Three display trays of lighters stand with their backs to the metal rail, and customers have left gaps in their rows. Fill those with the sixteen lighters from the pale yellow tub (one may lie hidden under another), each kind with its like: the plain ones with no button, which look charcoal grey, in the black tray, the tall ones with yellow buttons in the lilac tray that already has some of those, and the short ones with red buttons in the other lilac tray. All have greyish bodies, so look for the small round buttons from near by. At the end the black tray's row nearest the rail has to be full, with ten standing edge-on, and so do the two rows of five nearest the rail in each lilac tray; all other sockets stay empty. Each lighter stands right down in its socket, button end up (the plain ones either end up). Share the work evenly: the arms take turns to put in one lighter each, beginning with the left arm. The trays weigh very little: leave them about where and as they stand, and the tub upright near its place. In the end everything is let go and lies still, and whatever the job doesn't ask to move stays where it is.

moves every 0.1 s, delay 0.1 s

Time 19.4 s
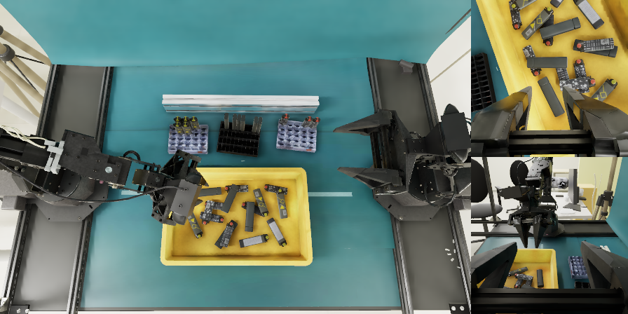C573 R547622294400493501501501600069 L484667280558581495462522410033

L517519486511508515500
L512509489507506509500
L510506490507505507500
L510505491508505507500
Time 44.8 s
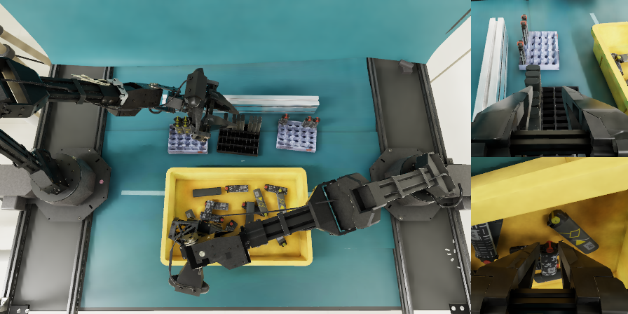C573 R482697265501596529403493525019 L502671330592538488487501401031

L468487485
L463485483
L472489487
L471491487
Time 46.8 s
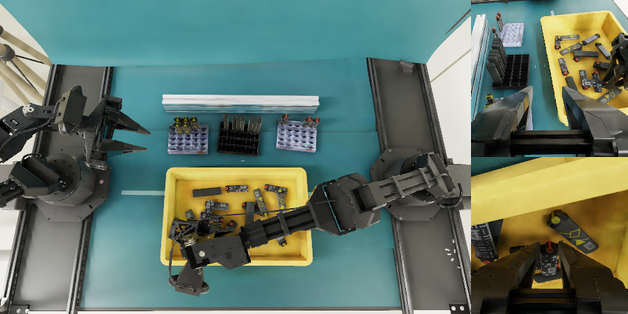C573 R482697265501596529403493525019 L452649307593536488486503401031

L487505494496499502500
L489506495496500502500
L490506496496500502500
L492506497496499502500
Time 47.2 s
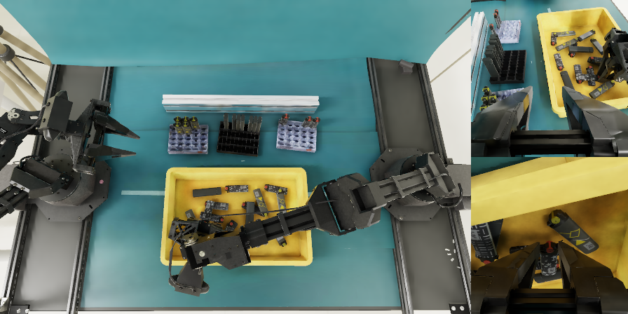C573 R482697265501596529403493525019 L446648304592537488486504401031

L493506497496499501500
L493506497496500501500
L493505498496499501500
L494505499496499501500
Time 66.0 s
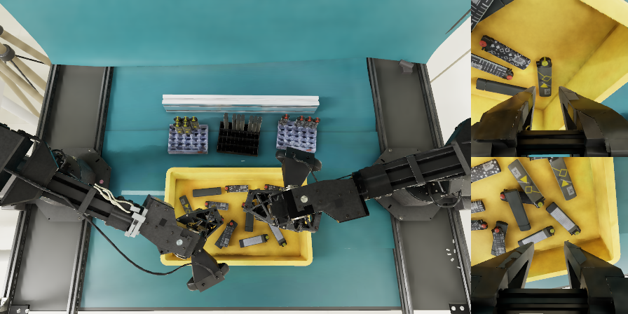C573 R525668268499600502595501470031 L473686266486597522410497456024

R497496492481501507500 L504496498
R497496494479502508500 L504495498
R498496497479503508500 L504495497
R499495498486503505500 L504496497
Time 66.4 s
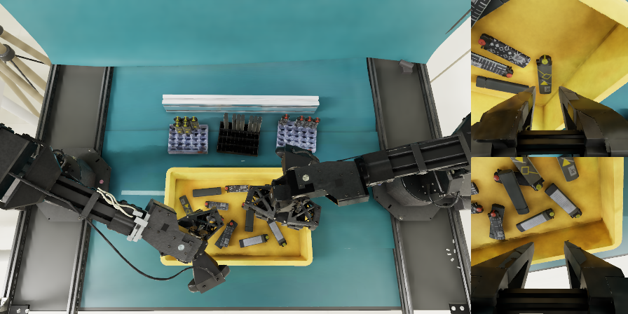C573 R524669266494598481595500469031 L473686266486596525410498456024

R499495498493502503500 L503497498
R499494498497501502500 L502498499
R499494498498500502500 L501498499
R499495498498500503500
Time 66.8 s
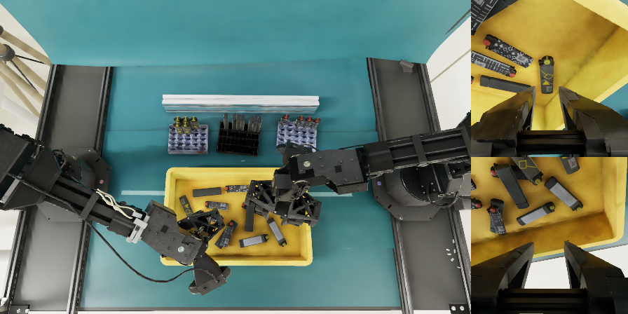C573 R524669266492596474594499467031 L474685265487596526410499456024

R500495498
R500495499
R500497500
hold
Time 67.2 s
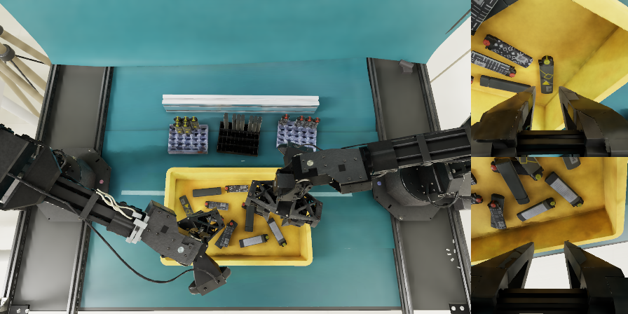C573 R524668266490596472594501467031 L474685265487596526410499456024

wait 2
R510494501500499500500
R521487501
R532485502501496499500 L509496500499501500508
R538487502501495499500 L517492502499501500508
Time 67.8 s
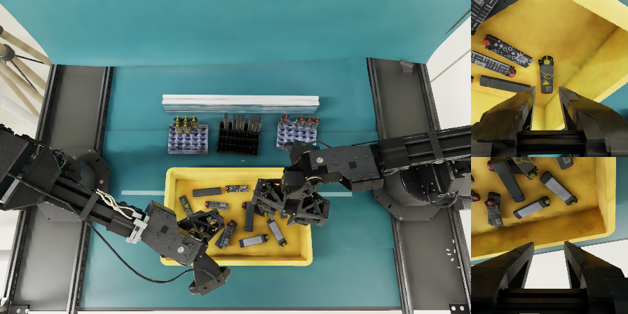C573 R530664266489595472595502468031 L475684265487596525410500457027

R539490501501494499500 L521491504
R539492501501494499500 L529494507499502501500
R539494501501494499500 L537497508499503500500
R539494501500495499500 L541498509499503500500
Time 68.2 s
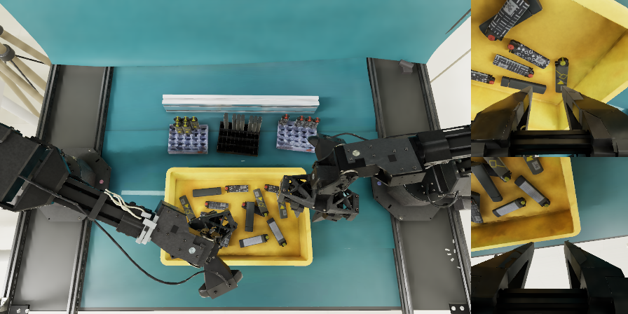C573 R542660267490595472596502473031 L483681264489596524409500460032

R527498500500496498500 L529499508
R527499499501496498500 L529500508499502500500
R532499500501495498500 L535500507499503500500
R538497500501495498500 L541500508498503500500
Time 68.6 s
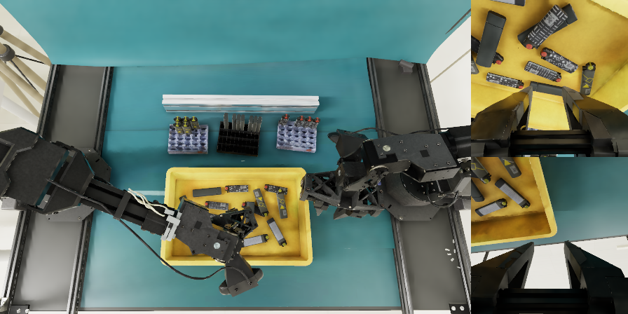C573 R552658268491595472597503477031 L494680265491597523407500463032

R527500499501496498500 L529501509
R528501499501495498500 L530501509499502500500
R532502500501494497500 L534501508498503500500
R533501500501494497500 L535503507498503500500
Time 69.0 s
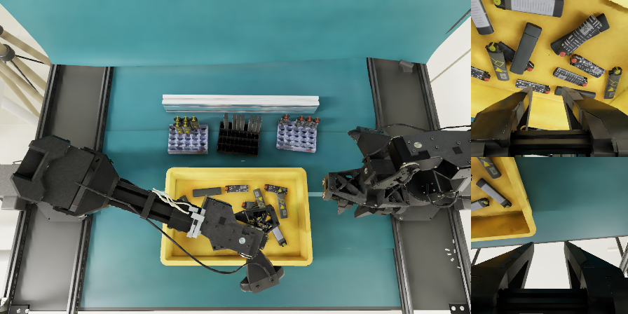C573 R565656269492596472598503483031 L507679266492597522405500467032

R527502500501495497500 L529502509
R523505500501496497500 L523503509499501500500
R520506500501497497500 L519504507
R517507499501497497500 L516504507
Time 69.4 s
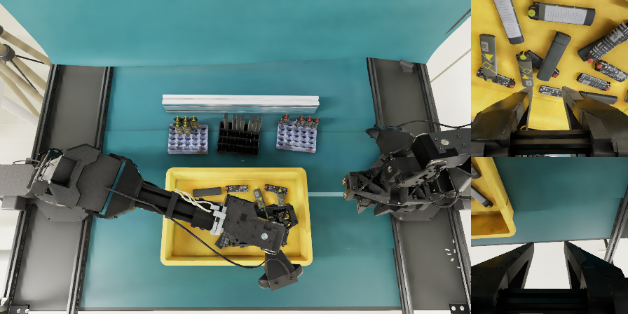C573 R573655270493596472599503486031 L515680268493598521405500469032

R514507499501497497500 L514503506499501500500
R512507499501497497500 L511503506
R510506499501498497500 L510502507
R509506500501498497500 L509502507
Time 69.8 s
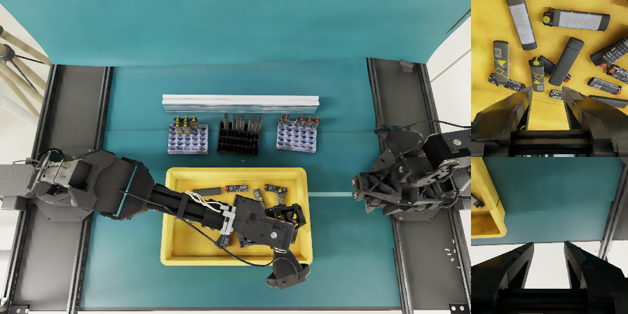C573 R578655270493596472599504488031 L520682268494598521404500470032

R509506499501498497500 L509502507
R509507499501498496500 L509502507499501500500
R506506499500498496500 L507500507
R503505499500498497500 L505500506
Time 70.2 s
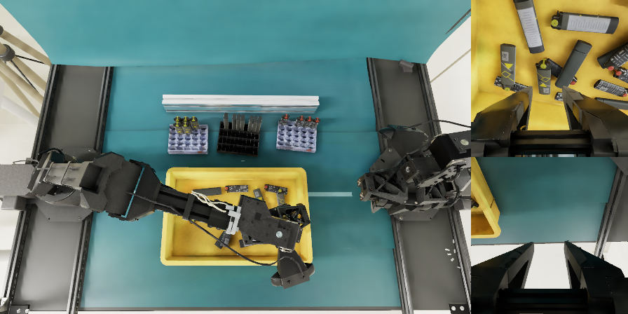C573 R580656270493596472599504489031 L522683268494598520404500471032

R501505499501499497500 L503499506
R501505500501499497500 L502500506
R500504499501499497500 L501500506
R500505499501500496500 L501500506
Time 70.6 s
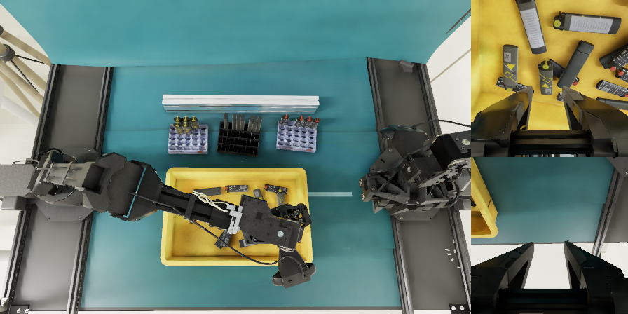C573 R581656270494596472599504490031 L523683268494598520404500472032

R500504499501500497500 L501500506
R500502500 L500500504
hold
hold
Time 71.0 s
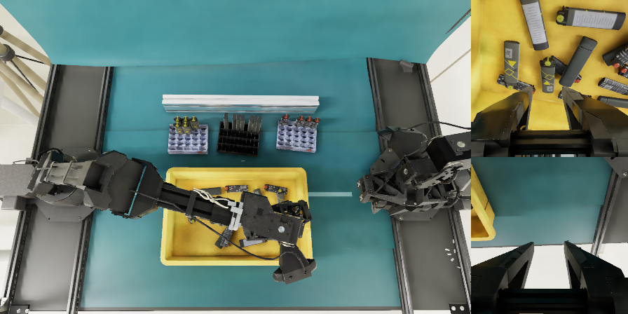C573 R581657270496596472600502490031 L523683270494598520404500471032

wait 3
L499507499
L499515498
L499521498499500500500
L499523498
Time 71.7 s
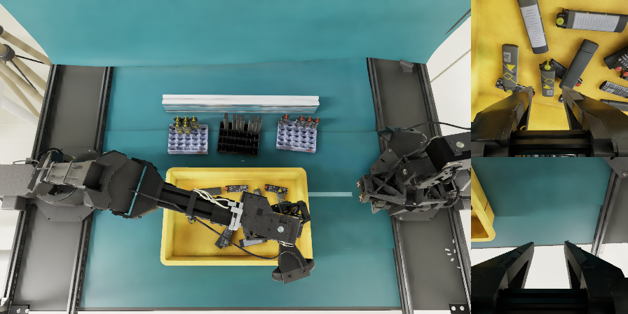C573 R581657270496596472600501490031 L523686270494598520404500472032

L499522499
L499520500
L499518500
L499516500
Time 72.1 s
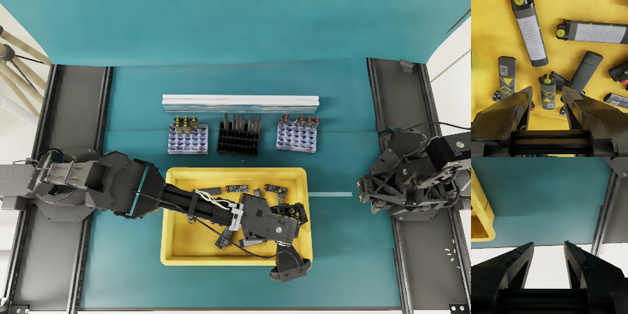C573 R581657270496596472600501490031 L523691270494598519404500473032

L499514500
L499514500
L499513500
L499513500
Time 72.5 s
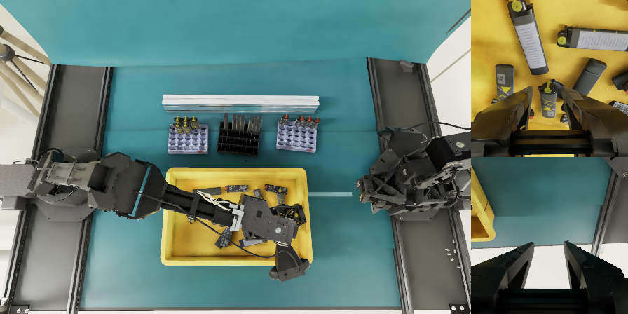C573 R581657270496596472600501490031 L523695269494598519404500473032

L499510500
L498508500
L498505500
L499504500
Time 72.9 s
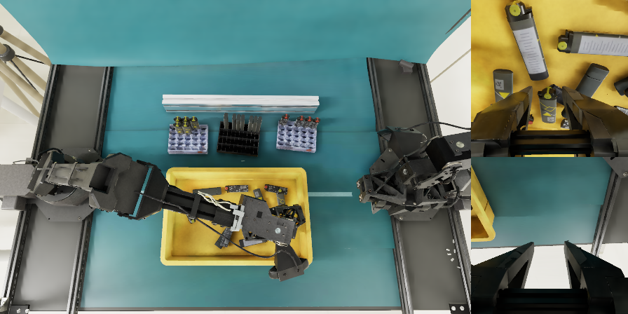C573 R581657270496596472600501490031 L523697269494598519404500472032

L499504500
L499504500
L499503500
L499502500
hold
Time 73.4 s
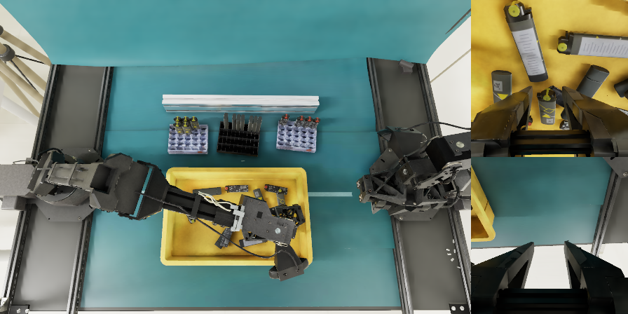C573 R581657270496596472600501490031 L523697270494598519404499472032

hold
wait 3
L501499500500500500476
L500500499500500500476
L500500500500500500486
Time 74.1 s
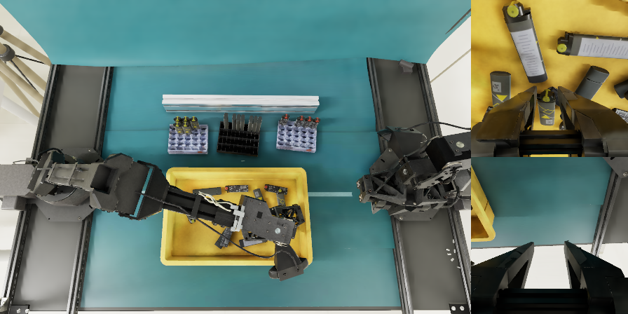C573 R581657270496596472600501490031 L522698270493598519404499471020

L501499499500500500490
L500499500500500500490
L501499499500500499490
hold
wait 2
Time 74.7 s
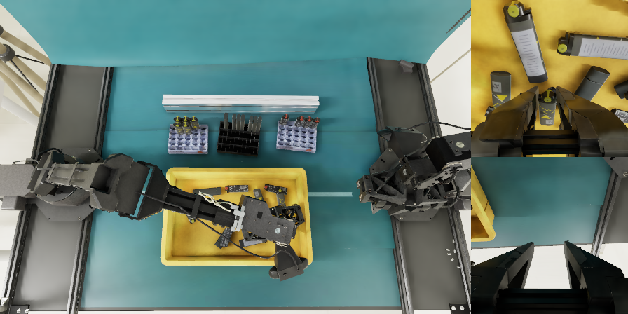C573 R581657270496596472600501490031 L523698270494598519404500471018

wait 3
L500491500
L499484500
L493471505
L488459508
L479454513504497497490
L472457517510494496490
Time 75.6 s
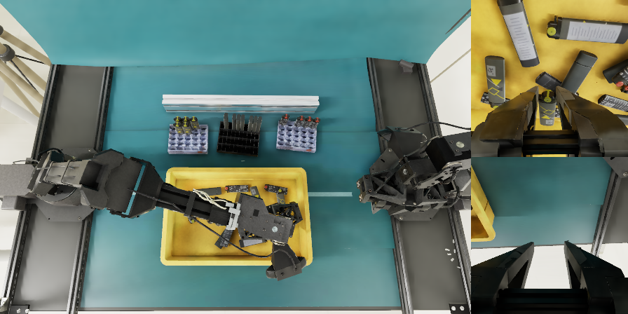C573 R581657270496596472600501490031 L519691271492598520405499470018

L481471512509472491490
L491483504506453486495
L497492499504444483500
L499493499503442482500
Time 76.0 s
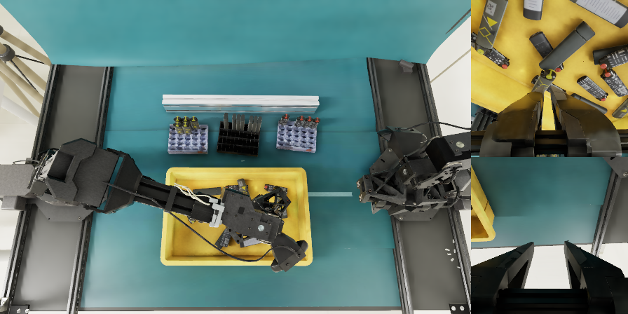C573 R581657270496596472600501490031 L513684275493596527433516427006

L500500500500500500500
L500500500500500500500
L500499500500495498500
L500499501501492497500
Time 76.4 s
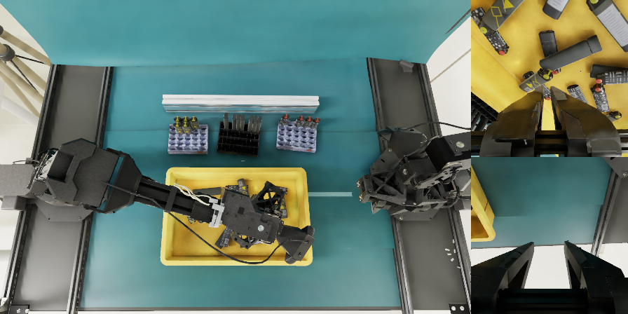C573 R581657270496596472600501490031 L513684275493596527448520417006

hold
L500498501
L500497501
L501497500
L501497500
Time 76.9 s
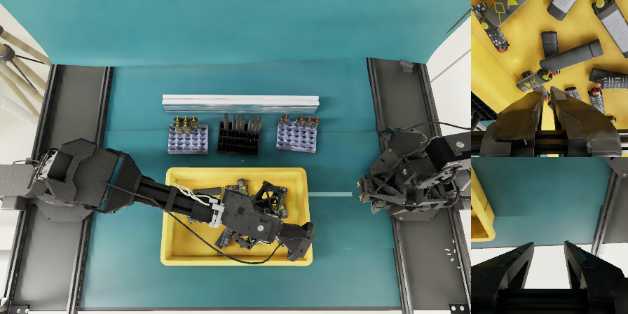C573 R581657270496596472600501490031 L513684275493596527449520416006

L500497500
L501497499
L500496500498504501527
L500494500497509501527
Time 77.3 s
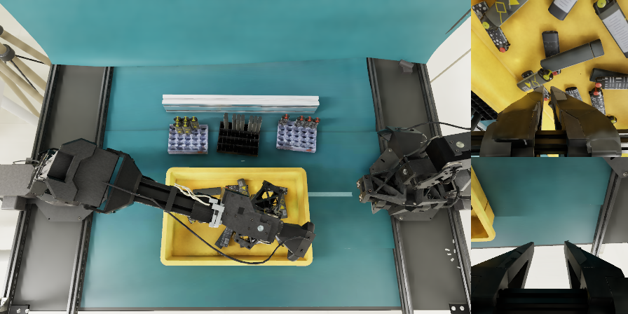C573 R581657270496596472600501490031 L513684275494596527449520416011

L500491503495515501516
L498489506494518502500
L498489509494519502500
L498490511494519503500
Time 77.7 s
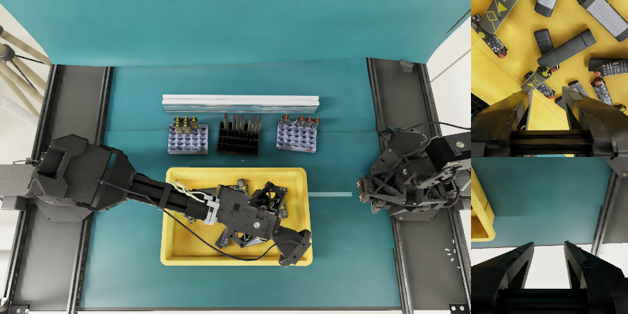C573 R581657270496596472600501490031 L512682275496597523433514427031

L499493509493520503500
L499495506493520503500
L499498505493519502500
L499499504493519503500
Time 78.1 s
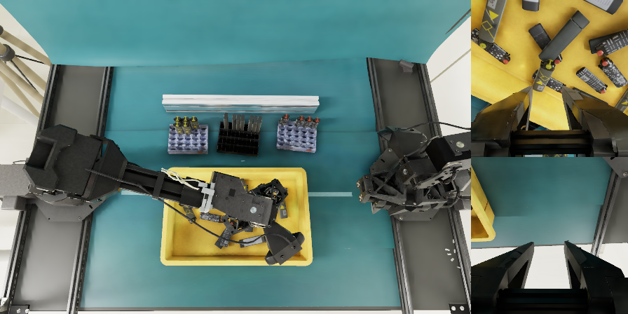C573 R581657270496596472600501490031 L512679277497599516416507446031

L500500503493519503500
L500500503493518503500
L500500503496511501500
L500500503498504500500
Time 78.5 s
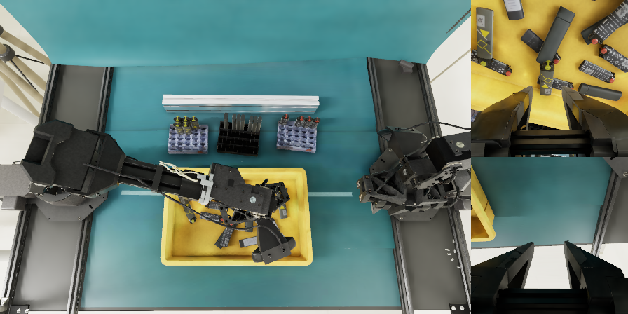C573 R581657270496596472600501490031 L512679277497599510405500468031

L500501503
L500500503
L500501503
L500500502
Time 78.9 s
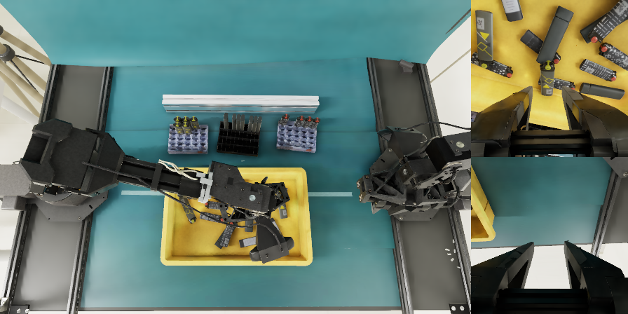C573 R581657270496596472600501490032 L512679277497600509405500469031

hold
hold
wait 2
L499509501499501501500
L498517500500502502500
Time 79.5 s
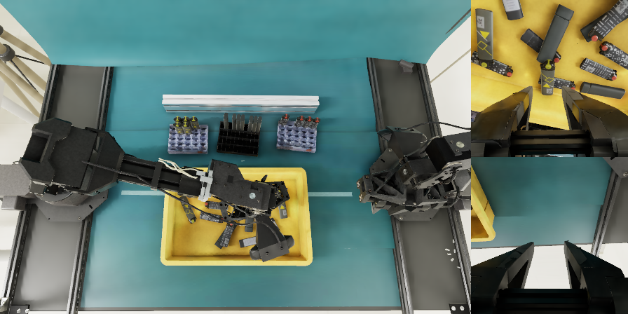C573 R581657270496596472600501490032 L511679277497600509405500469031

L499524500
L499528500
L499531500
L499529500
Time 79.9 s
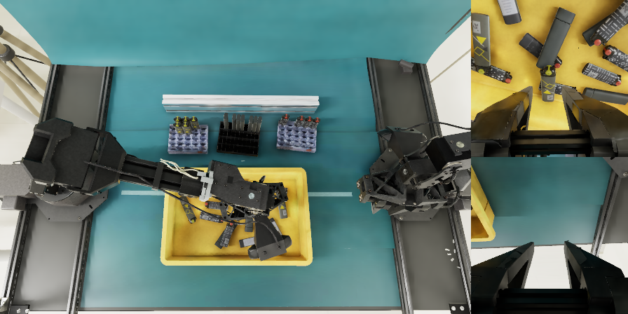C573 R581657270496596472600501490032 L512685277498600508404501471031

L499526500
L498522500
L497521500
L498521500
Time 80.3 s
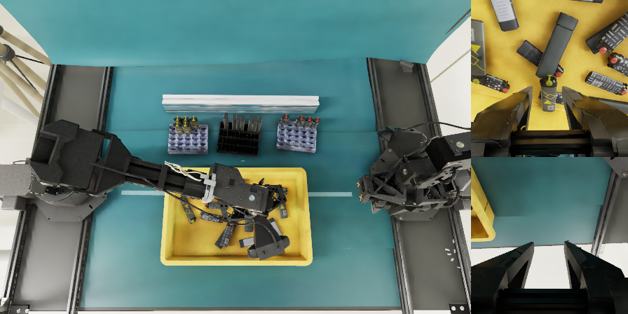C573 R581657270496596472600501490032 L512689277498600508404501471031

L498521500
L498521500
L497518500
L497515500
